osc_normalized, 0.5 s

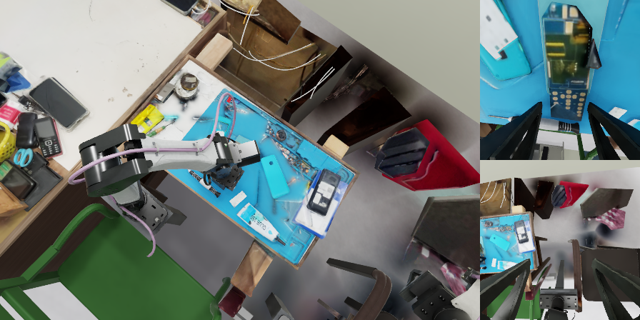R 276 -348 308, 47 4 -88, -3 -100 -6, 87. L 220 167 23, -2 2 -100, 16 -99 -2, 65. Camera 112 7 963, 19 15 -97, 64 -77 0

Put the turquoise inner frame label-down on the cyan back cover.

[0.015, 0.247, -0.077, 0.371, 0.043, -0.028, -0.82, 0.236, 0.288, 0.070, -0.001, -0.010, 0.211, -0.58]
